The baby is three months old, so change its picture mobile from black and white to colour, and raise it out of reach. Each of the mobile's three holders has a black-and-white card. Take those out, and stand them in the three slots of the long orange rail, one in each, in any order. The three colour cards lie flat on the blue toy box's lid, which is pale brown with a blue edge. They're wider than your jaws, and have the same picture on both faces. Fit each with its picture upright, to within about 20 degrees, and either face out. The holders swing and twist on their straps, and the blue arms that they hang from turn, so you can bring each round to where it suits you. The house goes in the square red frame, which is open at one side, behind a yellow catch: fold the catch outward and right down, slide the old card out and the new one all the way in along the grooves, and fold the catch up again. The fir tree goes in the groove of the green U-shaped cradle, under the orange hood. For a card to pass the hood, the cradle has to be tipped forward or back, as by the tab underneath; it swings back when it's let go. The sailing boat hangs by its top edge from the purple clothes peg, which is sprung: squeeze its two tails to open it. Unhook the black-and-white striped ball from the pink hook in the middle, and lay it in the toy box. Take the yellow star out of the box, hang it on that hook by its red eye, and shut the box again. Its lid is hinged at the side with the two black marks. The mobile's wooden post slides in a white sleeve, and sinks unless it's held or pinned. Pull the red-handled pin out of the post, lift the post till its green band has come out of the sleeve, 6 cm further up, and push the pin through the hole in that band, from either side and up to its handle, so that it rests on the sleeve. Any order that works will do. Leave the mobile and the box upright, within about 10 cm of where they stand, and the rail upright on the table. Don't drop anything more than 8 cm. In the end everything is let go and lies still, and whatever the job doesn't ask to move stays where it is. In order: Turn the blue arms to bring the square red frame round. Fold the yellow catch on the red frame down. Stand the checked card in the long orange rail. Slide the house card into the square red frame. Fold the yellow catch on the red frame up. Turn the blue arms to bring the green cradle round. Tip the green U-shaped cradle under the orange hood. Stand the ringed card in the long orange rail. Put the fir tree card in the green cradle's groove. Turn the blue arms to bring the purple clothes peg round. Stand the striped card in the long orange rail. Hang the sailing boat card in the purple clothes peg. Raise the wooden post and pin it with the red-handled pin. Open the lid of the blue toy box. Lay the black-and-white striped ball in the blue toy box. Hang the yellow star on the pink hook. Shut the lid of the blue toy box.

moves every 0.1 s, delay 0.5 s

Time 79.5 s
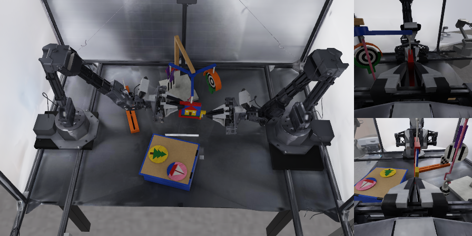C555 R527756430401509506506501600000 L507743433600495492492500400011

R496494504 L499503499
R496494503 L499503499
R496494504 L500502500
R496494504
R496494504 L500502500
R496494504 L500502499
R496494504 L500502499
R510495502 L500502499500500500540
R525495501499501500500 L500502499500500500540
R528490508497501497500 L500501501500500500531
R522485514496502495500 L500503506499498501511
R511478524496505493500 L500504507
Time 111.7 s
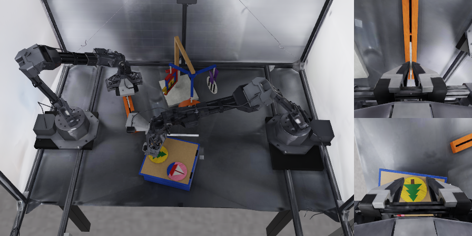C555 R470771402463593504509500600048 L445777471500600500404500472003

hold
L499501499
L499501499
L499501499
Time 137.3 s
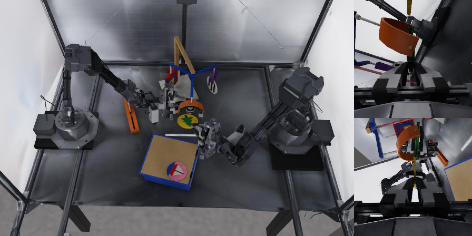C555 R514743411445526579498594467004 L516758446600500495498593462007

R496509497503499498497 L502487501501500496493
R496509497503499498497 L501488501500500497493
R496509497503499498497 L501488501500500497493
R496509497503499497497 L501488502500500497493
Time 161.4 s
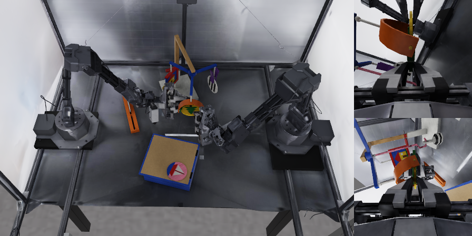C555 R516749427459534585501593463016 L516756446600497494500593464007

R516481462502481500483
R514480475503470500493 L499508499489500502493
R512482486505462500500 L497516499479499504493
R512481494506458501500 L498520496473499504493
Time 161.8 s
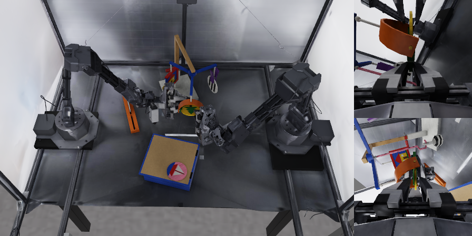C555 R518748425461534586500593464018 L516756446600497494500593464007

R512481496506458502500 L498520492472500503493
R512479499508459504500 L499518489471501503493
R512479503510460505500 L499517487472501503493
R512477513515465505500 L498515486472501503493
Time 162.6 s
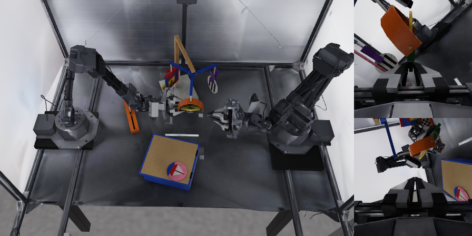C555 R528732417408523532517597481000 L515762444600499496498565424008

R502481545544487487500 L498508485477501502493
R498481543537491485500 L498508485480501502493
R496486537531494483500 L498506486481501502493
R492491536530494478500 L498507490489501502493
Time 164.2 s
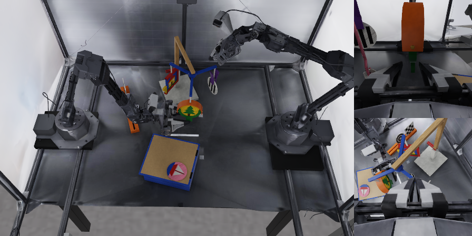C555 R528717471446582520541505591000 L510767434600500496496499400036

R494498500 L475484508503512513500
R494497500 L488485509508511512500
R493497499 L495486511513510511500
R493497498 L500491509512506507500
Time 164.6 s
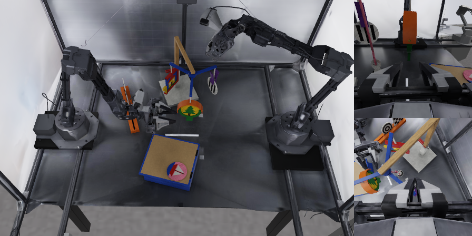C555 R527718474453586522541499591000 L495762434599504487488494401036

R493498499 L502497506508503503500
R493499499 L502502502504501502500
R493498499 L503502503
R493498499 L503501504
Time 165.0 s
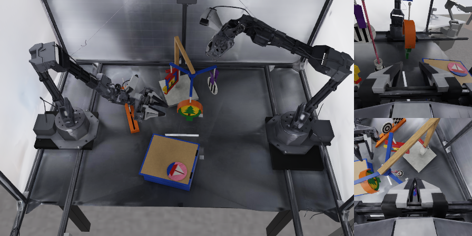C555 R527717474453586522541499591000 L489755437595518474475494403036

R493499499 L502501503
R493498499 L503501503
R493498499 L503501503
R493497499 L502502503
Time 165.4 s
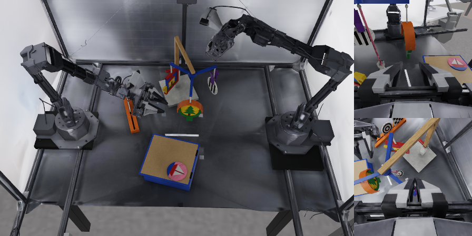C555 R527717474453586522541499591000 L489754438594522473472498404036

R493498499 L502502503
R493498499 L502502503
R493499499 L503501503
R493499499 L503501503
R494498499 L502502503
R493498499 L503501503
R491506499 L491499507
R490515498500499502500 L478496511
R491523498 L468495514
R492527495 L465497514
R493526494499498501500 L476501508
R493526492 L489505504
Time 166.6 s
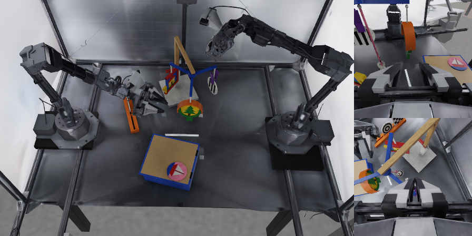C555 R527717474453585522541499591000 L488753438594522472472499404036

R494516493 L497508501
R494506494 L499508501
R499500491 L499508502
R503499488499498502500 L500508502
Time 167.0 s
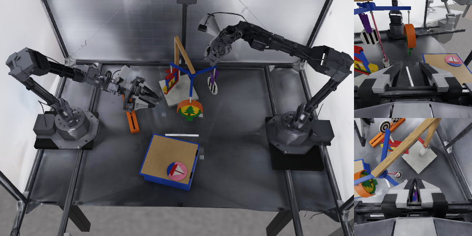C555 R526727475453585523541498591000 L478749442594521474473499404036

R505498484498497502500 L500507502
R505499483498497501500 L500507502
R504499481499496501500 L500507502
R504500479499496500500 L500507502
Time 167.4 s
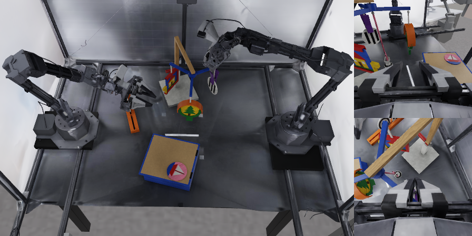C555 R526731474453585523540498592000 L477749442594521473472500404036

R504501476499494500500 L500507503
R503501474498494500500 L500507502
R501502469498493500500 L500506502
R499502465498491500500 L500506502
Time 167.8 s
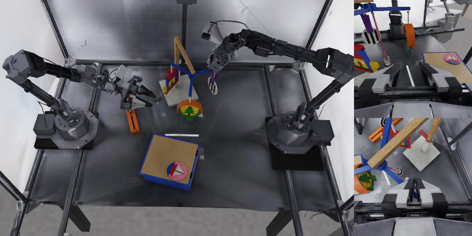C555 R530730471451585522539498592000 L477749442594521473472500404036

R494502463498490500500 L500505501
R491503463498489500500 L500505501
R486503464498489500500 L500505501
R482502465498490500500 L500505501
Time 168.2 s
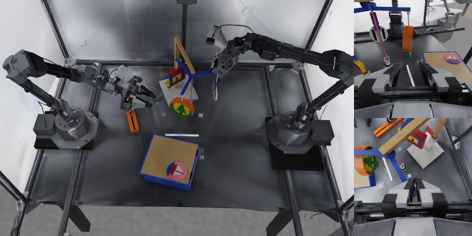C555 R532730464450585519533498594000 L477749442594521473472500404036

R476502468498491500500 L500505501
R472500471498491500500 L500505501
R470499476498493501500 L500505501
R471499481498495501500 L500505501
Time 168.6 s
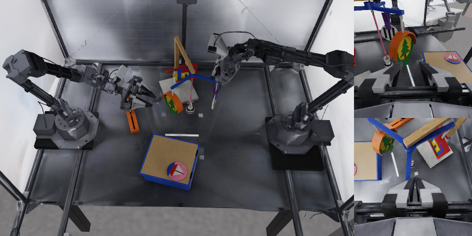C555 R531730453448584514522498597000 L477750442594522473473500404036

R472498484499496501500 L500503501
R473497487499496501500
R476497490499497501500
R478497492
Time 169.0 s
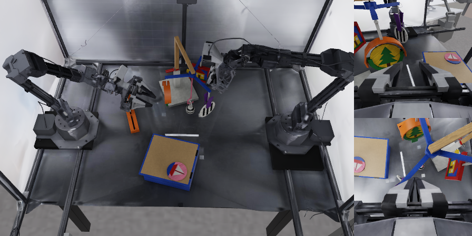C555 R525731445448585508513498599000 L477750442594522473473500404036

R480498492
R482498493
R484497494
R484497494
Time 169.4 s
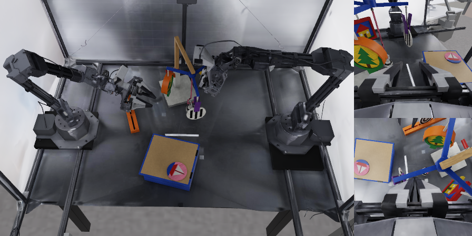C555 R518731443448585507510498599000 L477750442594523473473499404036

R487497494
R490497493
R493497493
R493497493
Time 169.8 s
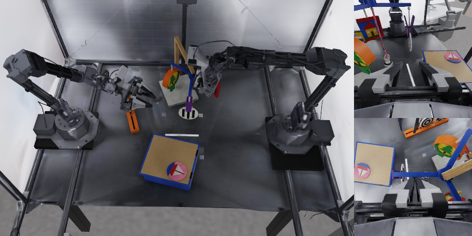C555 R513731443448585507509498600000 L477751442594523473473500404036

R501484492498499502500
R509472491498499503500
R515475486495498511540 L513503496
R517483481492497518540 L525506491
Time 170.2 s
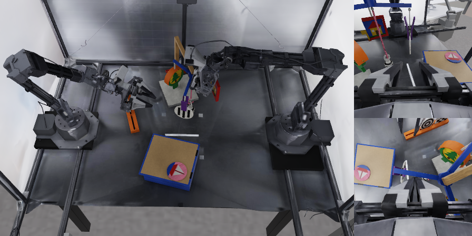C555 R512731443449585507509498600000 L477751442594523473473500404036

R512499480490498523540 L535506486
R507508483490499525524 L538504485
R501514486491500525511 L526500491
R497513488493501526500 L513496496
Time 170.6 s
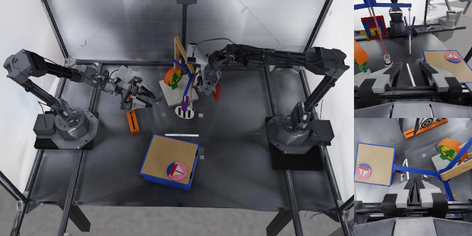C555 R515726442446584506509499600010 L478752443594523474474500403036

R495513490495503524500 L505493500
R495513492497504523500 L504493500
R495512490501504522500 L504492499
R496512492502506521500 L503493499
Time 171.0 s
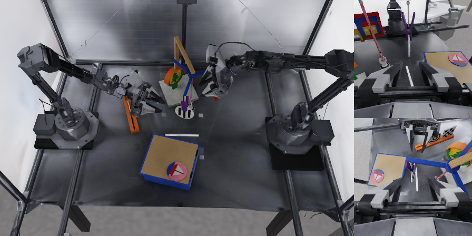C555 R520727435424565496504510599053 L488756438593524473473499404036

R499511493504508519500 L503493499
R500511494505509517500 L503493500
R503513495506511515500 L503493499
R504513496507512514500 L503493499
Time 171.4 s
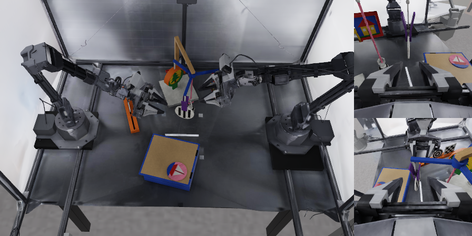C555 R519732434408540499504512599054 L489756438593525474473499404036

R507513497508513513500 L503493499
R509514497509514512500 L503493499
R506511498506510507500 L503493499
R502508498503505502500 L503493499
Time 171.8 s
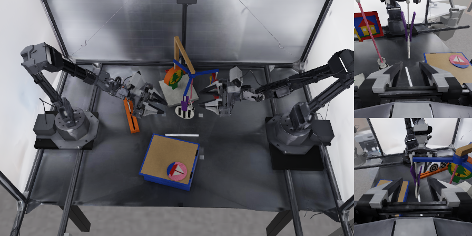C555 R520734432402516511512507599054 L489756438593525474473499404036

R499507500 L503493499
R499507499 L503493499
R498506498 L503493499
R498506498 L503493499
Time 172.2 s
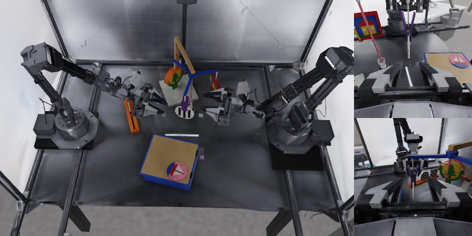C555 R522736431403500526526500597054 L489756438593525474473499404036

R498506498 L503494499
R498506498 L503494499
R498506498 L503494499
R498506498 L502494499
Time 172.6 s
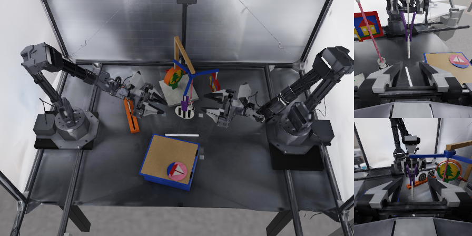C555 R523737432404499527527500596054 L489755438593524474473499404036

R498506498 L502494498
R499504497 L502495498
R499502497 L502495498
L502495499
L502495499
L502494499
L502494498
R488498500 L514494498500502498500
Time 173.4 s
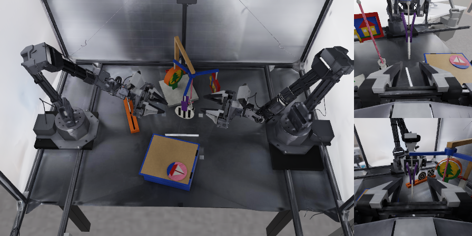C555 R522738431404500527527499596054 L489755438594524474473499404036

R476496500499499501500 L526494499500502497500
R480496502 L521494498500502498500
R480495505 L519496495
R479495505 L519497494
R483496505 L515497495
R485496506 L514498495
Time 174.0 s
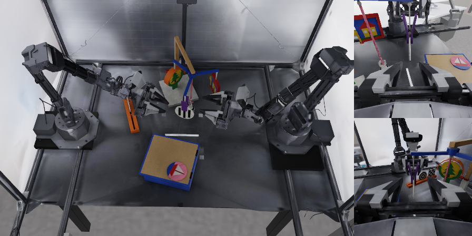C555 R519738430403501526526499597054 L493755439594523474473499404036

R486496506 L514498495
R487497506 L514498495
R491497506 L510496495
R492496506 L506495497
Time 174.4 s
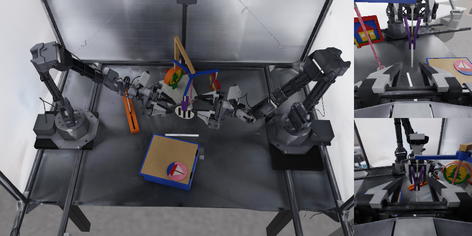C555 R513738431403501526526499597054 L498755438593523473472499404036

R491496506 L504495498
R490496506 L503495498
R490495506 L503495498
R492495506 L503494497
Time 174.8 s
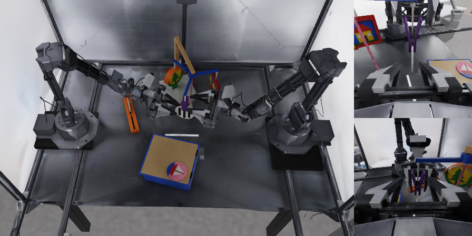C555 R509738432403501526526498597054 L502756437593524473472499404036

R494496505 L502494497
R497496505 L502494497
R498496504 L502494498
R498495504 L502494498
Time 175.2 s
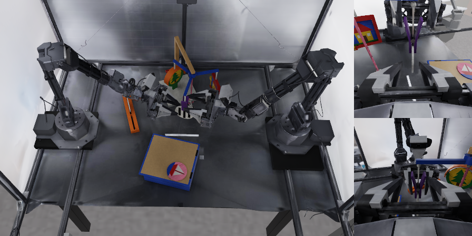C555 R506738432403501526526498597054 L502757437593524473472499404036

R498495504 L502495498
R499495504 L502495498
R499495504 L502495498
R499495504 L502494498
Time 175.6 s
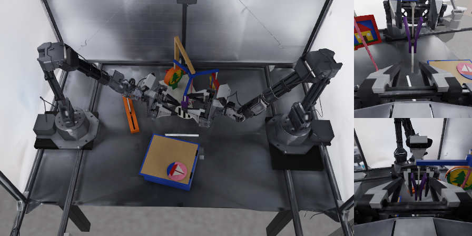C555 R505738432403501526526499597054 L502757437593524473472499404036

R499495504 L502494498
R499495504 L502494498
R499496504 L502494498
R499496503 L502494498
R500497502 L502495498
R500497501 L502495498
R500497501 L501496498
R500498501 L501495498
R500497501 L501495498
R500498500 L501496498
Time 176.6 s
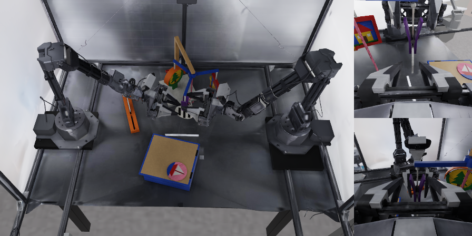C555 R505738433404501526526500596054 L502756437593523473472499404036

R500497500 L501496498
R500498500 L501495498
R500497500 L501495498
R500497500 L501496498
R500497500 L501496497501501498464
R500497501 L501496498501501498464
R500498500 L501495497500501498478
R500497500 L501496498
L501496498
R500498500 L501497498
R501498500 L501497498
L501496498
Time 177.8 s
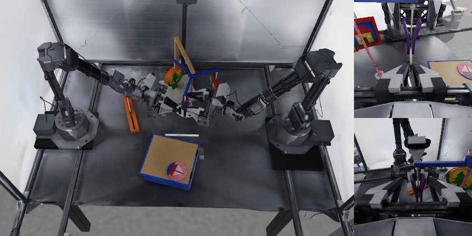C555 R505738433404501526526500596054 L502756437593523473472500404003

R500497500 L501496498
R500497500 L501496498
L501496498
L501496498
R501498500 L501497499
R501498500 L500497499
L501497500
L501497500
L501497500
L501497500
L501497500
L501497500
R500500501500500500460 L500497500
R500501501500500499460 L501497500
R500500500500500500460
R500500493501498500478
R499500491501497500479
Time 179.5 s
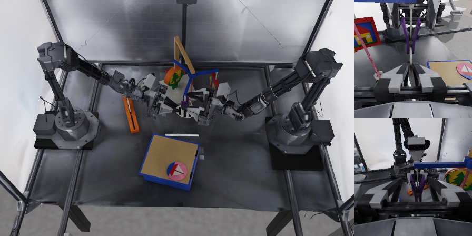C555 R505737433404500526526500596054 L502756436593522472471500404003

R499500491501497500480
R499500492501497500480
R499500492502497499490
R499501491501497499490
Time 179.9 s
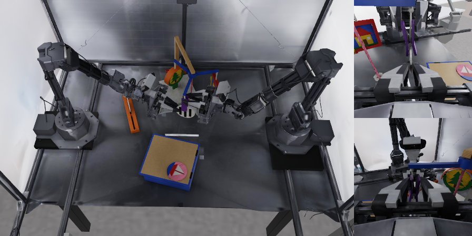C555 R505737436404500529529500596021 L503755436594521472471500404003

R500500491
R500501491
R500501492
R500500492
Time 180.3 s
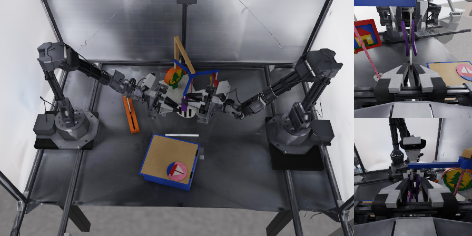C555 R505737436404500528528501596021 L503755436594521472471500404003

R500500492
R500500492
R500500492
R499500492
R500500492
R500500492
R500500493
R499500492
R499500492 L492505502
R500500493 L485508506
R500501493 L472509511
R500500493 L462509514
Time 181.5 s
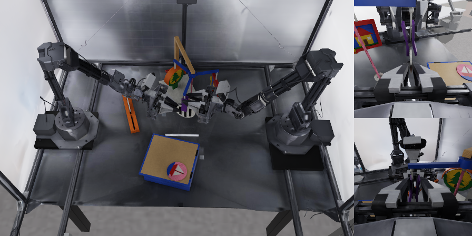C555 R505737436404501528528501596021 L503755436594522472471500404003

R500500493 L460511516509497503498
R500500493 L461515516518494506498
R500500493 L472518513527493511498
R500500493 L481520512532493515498
R500500493502498500536 L485520509533495520498
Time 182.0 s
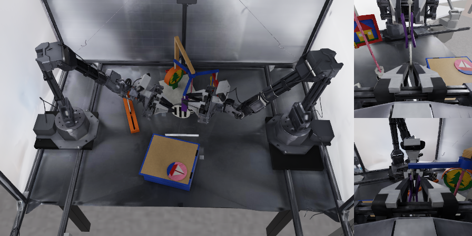C555 R505737436404501528528501596021 L495758439593522472471500404003

R500500493501498500536 L485521507532497523498
R500501496501499500528 L482518509530501527498
R500502503500502500508 L480513509527503529498
R500503506 L478509510523506530498
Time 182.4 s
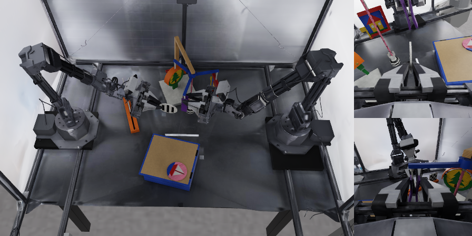C555 R505737436404501528528501596021 L484762445592536489477529407003

R500503505 L476507506517508531498
R515503503 L472505502509510533498
R530503501499503499500 L470503500507513534498
R531506488497497496493 L467500499503517535498
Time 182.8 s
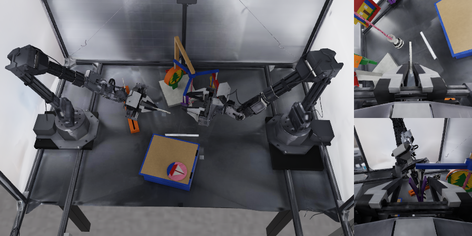C555 R505736433403500525525500597055 L477769448577563509463556426003

R525511477496492493493 L466499500500519535498
R505519461496484487495 L465500500495520535498
R488524451496478483500 L465502501492520534498
R477527445497476480500 L476513501493513524498
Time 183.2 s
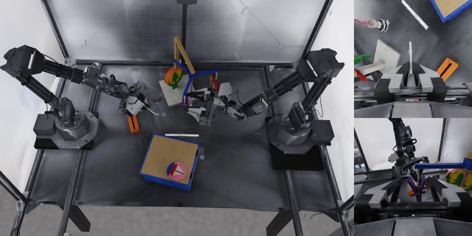C555 R509736432403499526526500597055 L466771449549586515431548445003

R472528444498477478500 L488523501495506514498
R470530447499480475500 L496519500497502506498
R469531448500481473500 L497512500498500504498
R470532456499485471500 L497507500499500503498
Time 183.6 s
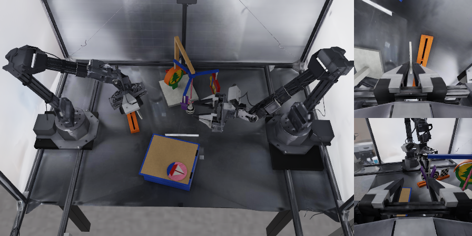C555 R513740418401511506507502600049 L453771449512599505406513469003

R471533465500489469500 L497506501500500503498
R474531477501495469500 L498505501
R476529488504499469500 L498505501500499503498
R480527498507503471500 L497505500499499503498
